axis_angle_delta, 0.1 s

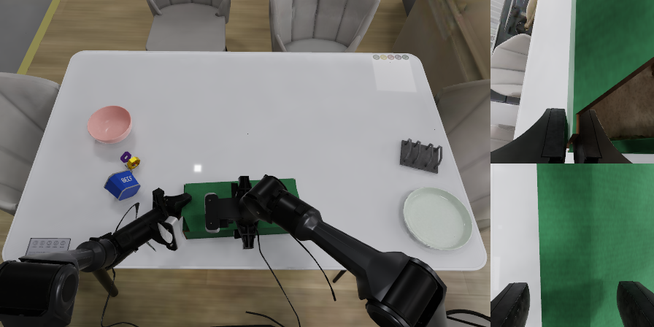R 278 3 141, 19 24 -95, 98 5 21, 59. L 337 134 100, 66 -68 -33, -46 -2 -89, 2. Camera -3 -5 896, 49 -1 -87, -1 -100 1

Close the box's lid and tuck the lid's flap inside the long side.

right position: 0.9 0.1 0.7; rotation: 0.45 -0.89 0.00 2.4; gripper: 5.8
left position: 0.0 0.0 0.0; rotation: -0.01 -0.98 -0.21 0.1; gripper: 0.0
